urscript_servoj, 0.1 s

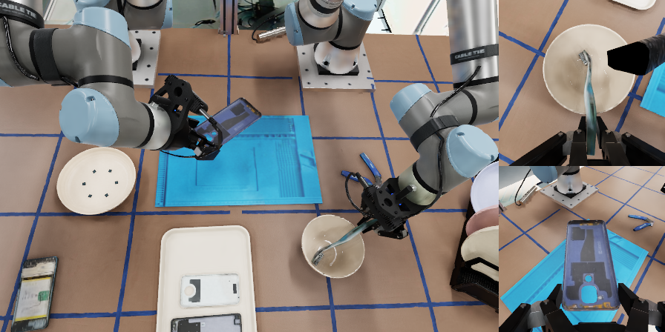R joints 96 -74 94 -85 -58 -131, 451 -51 212, -41 50 -76, 76 65 1, 76. L joints -77 -113 -104 -51 76 78, 625 320 94, 10 -22 -97, -91 -42 0, 16. Camera 853 -12 814, -48 7 -88, 4 100 7
servoj([1.6820, -1.2965, 1.6408, -1.4902, -1.0129, -2.2948]) # right
rq_move(36) # right
servoj([-1.3365, -1.9652, -1.8078, -0.8829, 1.3186, 1.3610]) # left
rq_move(210) # left

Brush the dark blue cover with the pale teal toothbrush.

rq_move(152) # right
servoj([-1.3359, -1.9463, -1.7938, -0.9163, 1.3181, 1.3616]) # left
rq_move(255) # left
